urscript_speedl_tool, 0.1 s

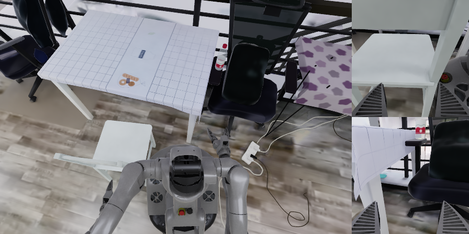R 278 1197 544, -4 36 93, 100 2 3, 119. L -380 1277 196, 7 57 82, 100 0 -8, 102. Camera 1053, -1 88 47, 100 1 0

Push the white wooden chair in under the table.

speedl(in_tool([0.000, 0.000, 0.000, 0.00, 0.00, 0.00]), a=5) # right
rq_move(3) # right
speedl(in_tool([0.118, -0.207, -0.049, 0.23, 0.62, -0.05]), a=5) # left
rq_move(20) # left
